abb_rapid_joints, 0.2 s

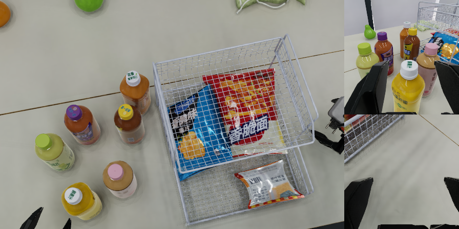R joints -27 -54 -6 43 7 0 63, 316 -343 62, 66 34 -67, 60 -77 21, 82. L joints 25 37 56 -30 -52 26 -58, 205 245 206, 83 -55 -11, -55 -83 0, 51. Camera 90 60 942, 33 -7 -94, -22 -98 0
T_ROB_R: MoveAbsJ [-27.4,-54.0,-6.4,43.1,7.3,0.0,62.9], vmax, fine, tool0;
T_ROB_R: g_MoveTo 81.8;
T_ROB_L: MoveAbsJ [25.3,36.6,56.1,-30.1,-52.3,25.8,-57.8], vmax, fine, tool0;
T_ROB_L: g_MoveTo 50.7;

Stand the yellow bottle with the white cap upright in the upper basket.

T_ROB_L: MoveAbsJ [21.7,33.7,47.8,-29.1,-45.9,22.3,-55.9], vmax, fine, tool0;
T_ROB_L: g_MoveTo 49.6;
